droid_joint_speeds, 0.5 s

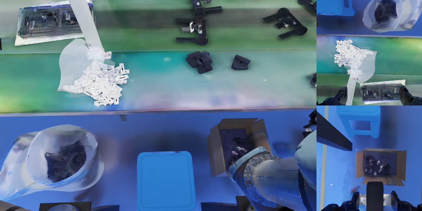R joints 29 -103 143 -130 -90 28, 263 -518 65, -1 0 -100, 100 3 -1, 57. L joints 73 -125 112 -102 -82 -16, 375 377 416, 46 -1 -89, -1 100 -1, 88. Camera 86 26 738, 41 -2 -91, -3 -100 1

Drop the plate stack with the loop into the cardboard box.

[0.01, 0.03, 0.00, -0.02, 0.00, 0.00, 0.82, 0.00, 0.00, 0.00, 0.00, 0.00, 0.00, 0.00]
